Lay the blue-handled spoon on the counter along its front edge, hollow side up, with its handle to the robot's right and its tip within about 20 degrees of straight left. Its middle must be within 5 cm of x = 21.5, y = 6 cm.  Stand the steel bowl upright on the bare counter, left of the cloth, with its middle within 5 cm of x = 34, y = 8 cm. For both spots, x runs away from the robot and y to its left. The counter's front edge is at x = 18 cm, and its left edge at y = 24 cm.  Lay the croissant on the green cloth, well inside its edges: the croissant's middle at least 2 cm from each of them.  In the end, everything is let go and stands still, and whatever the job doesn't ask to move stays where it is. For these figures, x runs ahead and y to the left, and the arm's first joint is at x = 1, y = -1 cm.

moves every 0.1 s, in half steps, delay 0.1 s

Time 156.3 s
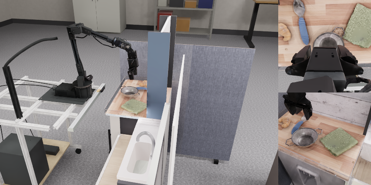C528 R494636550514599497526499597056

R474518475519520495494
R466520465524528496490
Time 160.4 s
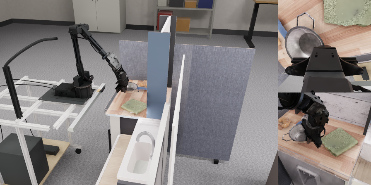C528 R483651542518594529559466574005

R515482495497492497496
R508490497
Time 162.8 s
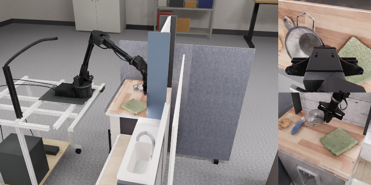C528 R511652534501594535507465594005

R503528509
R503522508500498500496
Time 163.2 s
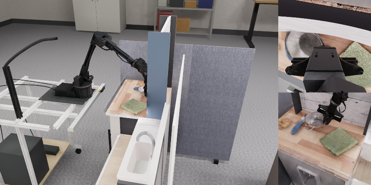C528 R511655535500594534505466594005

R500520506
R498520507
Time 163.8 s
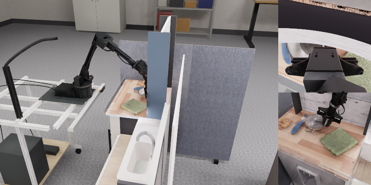C528 R512658535500594533504467594018

R497508503
R496508501
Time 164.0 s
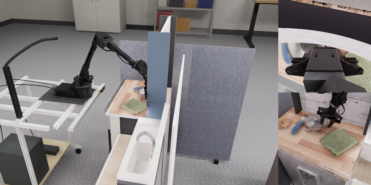C528 R512658535500594533504467594028

R498506501
R499504503
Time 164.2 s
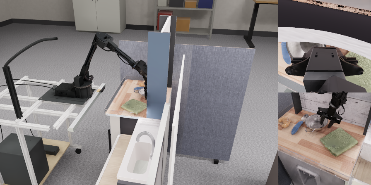C528 R512658535500594534504466594028

hold
hold
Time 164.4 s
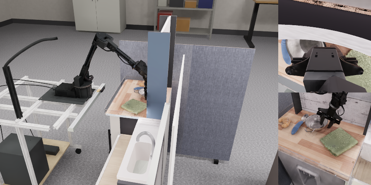C528 R512658536500594534505466594028

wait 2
R500486494
R499474492
R495444498493500498500
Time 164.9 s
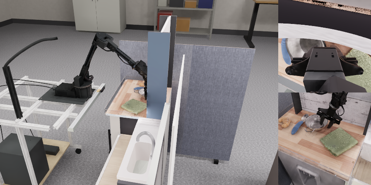C528 R511658536500594534505466594028

R489418506489502500500
R486436533482502498505
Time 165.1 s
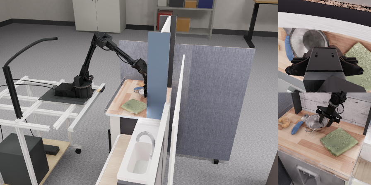C528 R511654536500594534506466594028

R482472557478502499505
R478488574477498502500
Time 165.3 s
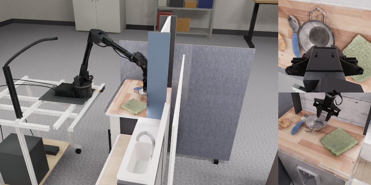C528 R509648539501596528509472595031

R486492550485496501500
R488492549485498499500
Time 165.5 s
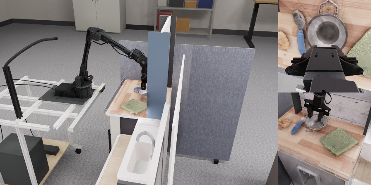C528 R507648546499597522509478597032

R482496557478502499500
R478494568479498501500
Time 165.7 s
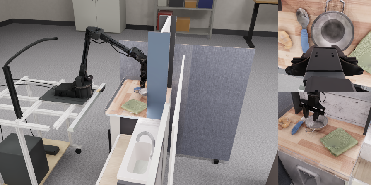C528 R505648551499599515513486598032

R486494550487496500500
R490504538489496498505
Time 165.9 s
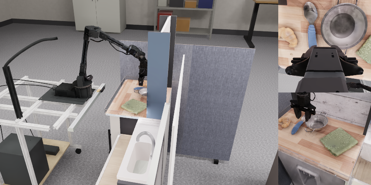C528 R504648558498599510511490599032

R490514531487500498505
R489514529489498500500
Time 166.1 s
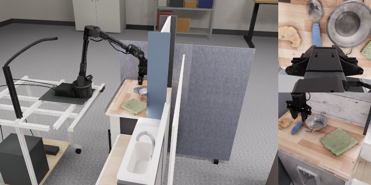C528 R503649559498600507513493599035

R492512526491498499500
R494510519491500499500
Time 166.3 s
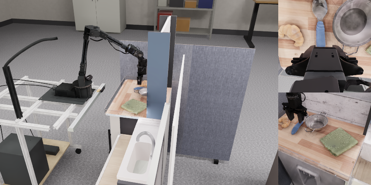C528 R502650562498600505513496599036

R495508515494498500500
R497508510
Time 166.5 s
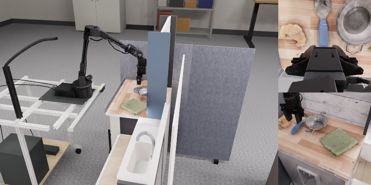C528 R502651564499600503513497599036

R500512500
R499516496
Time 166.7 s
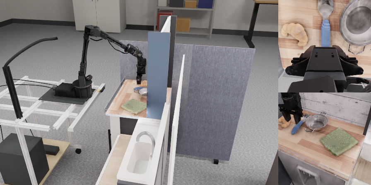C528 R502651565499600503512497599036

R499518496
R499514498
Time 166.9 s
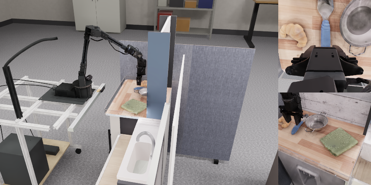C528 R502653565499600502513498599036

R499506498
hold
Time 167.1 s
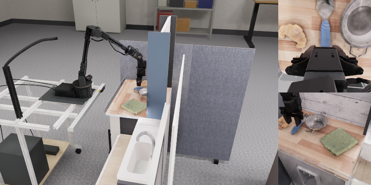C528 R502654565499600502513498599036

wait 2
R499510498
R499516498
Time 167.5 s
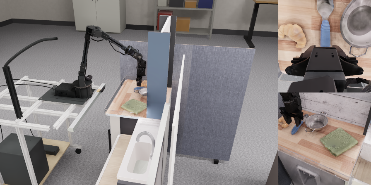C528 R502654565500600502513498599036

R495530498
R497536499
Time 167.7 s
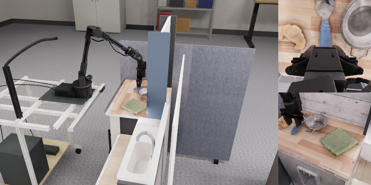C528 R502656565500600502513498599036

R497530499497500503492
R497522499499500503492
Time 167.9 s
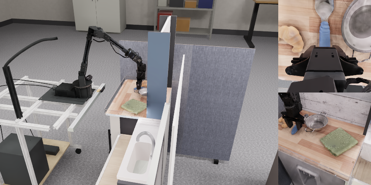C528 R501660565499600501513499599035

R498510501498500501467
R497504499498500501471
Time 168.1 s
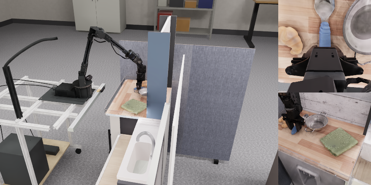C528 R501661565499600501513499599027

R500500500500500500478
R500500500500500500478
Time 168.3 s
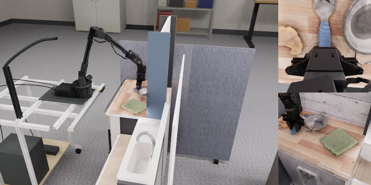C528 R501662565499600501513499599023

R499500498500500500478
R499492498
R500480500
R500454500
R499432498
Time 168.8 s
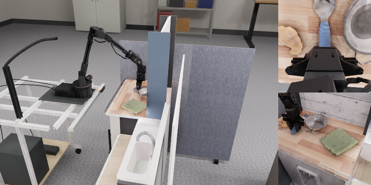C528 R500660565496600501513500599023

R500430494499488496490
R501440491500480494490
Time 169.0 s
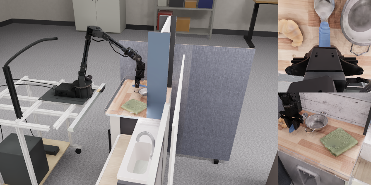C528 R499655565496600500512500599023

R501462491501484496490
R502476493501490496490
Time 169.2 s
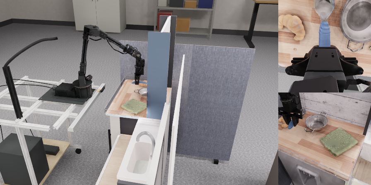C528 R498651565496600500505500600023

R502486495
R505488496
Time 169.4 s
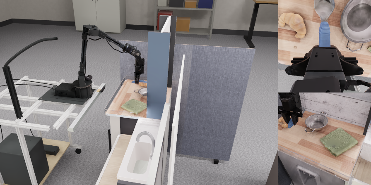C528 R498650565498600500501500600023

R504490494
R502490495
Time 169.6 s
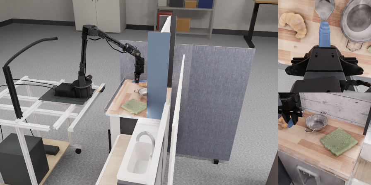C528 R499650565498600500501500600023

R505490496
R503492497
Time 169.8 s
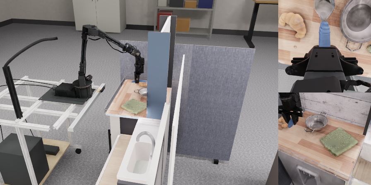C528 R498650564498600500501500600023

R504494499
R502496499
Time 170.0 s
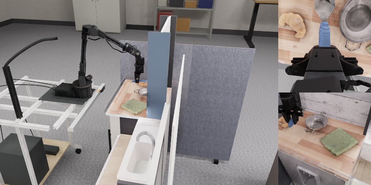C528 R499649564498600500501500600023

hold
hold
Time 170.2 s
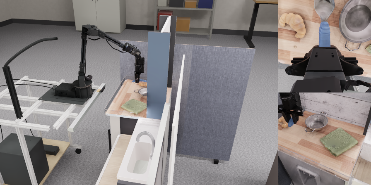C528 R499649564498600500501500600023

hold
R497500499500496500490
R496502495500490500490
R490504491500480500490
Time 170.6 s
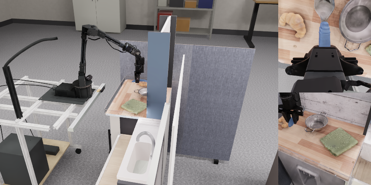C528 R499649564498600500499500600023

R482506485500472500490
R479506482500468500490
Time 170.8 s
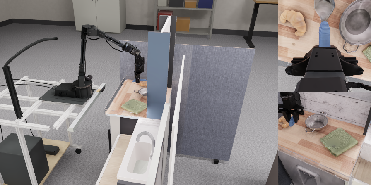C528 R498648562499600500486500599023

R478510480501466502490
R478510480500466500490
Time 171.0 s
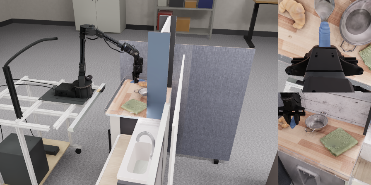C528 R496649560498600500472499596023

R476510481500466500490
R479508482500464500490
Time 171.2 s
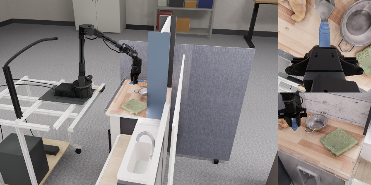C528 R494649559498600500463499593023

R479510482500466500490
R476510481500466500490
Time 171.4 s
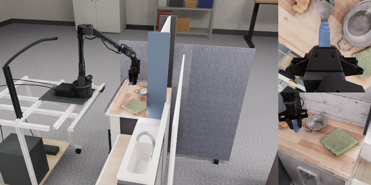C528 R492650557498600500450499587023

R475510479500466500490
R478508480502466499490
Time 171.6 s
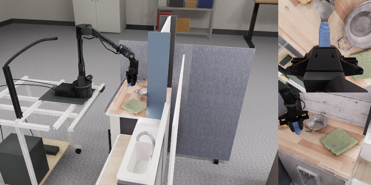C528 R490650555498600500439499579023

R476510481500466500490
R477510483500466500490
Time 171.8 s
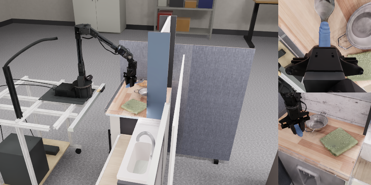C528 R489651553498600500428499570023

R477510483500464500490
R478510480500466500490
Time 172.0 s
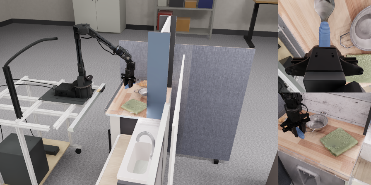C528 R487651551498600500419499559023

R476510481501466502490
R478514480500466500490
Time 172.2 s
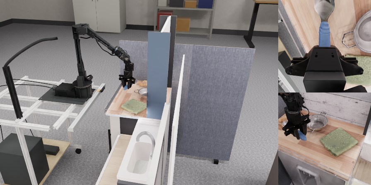C528 R485652550498600500412498547023

R478520480502466499490
R483528487502480499490
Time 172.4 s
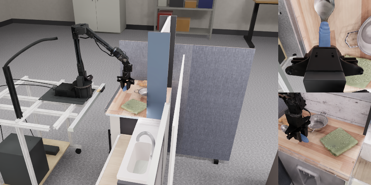C528 R483653548499600500406499534023

R490530495500496500490
R492528501501498502490
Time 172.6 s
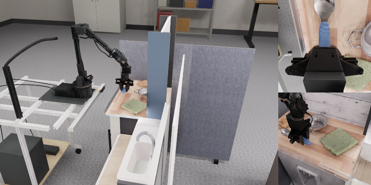C528 R482655546500600499404501529023

R490528502
R489526500501498504490
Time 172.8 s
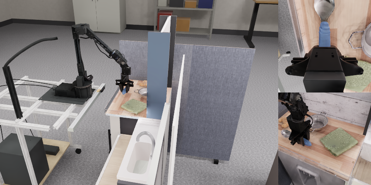C528 R482656546501600499404501528023

R492522501
R492522501
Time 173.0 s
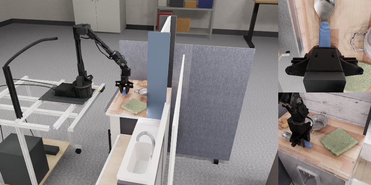C528 R482658546501600499404501527023

R492522501
R492522501
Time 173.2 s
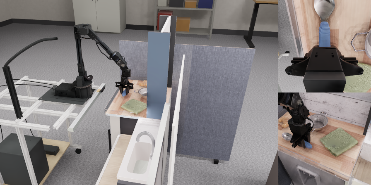C528 R482659546501600499404501526023

R492516503501500504521
R492512503501500504521
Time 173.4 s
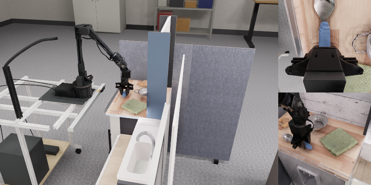C528 R482660546501600499403501526025

R492510503501500502516
R492508503
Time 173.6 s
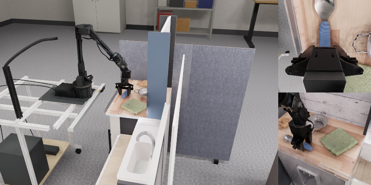C528 R482660546500600499403501526041

R492508503
R492508503
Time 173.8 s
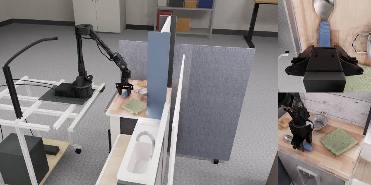C528 R482661546501600499403501526042

R496506501
R496504501
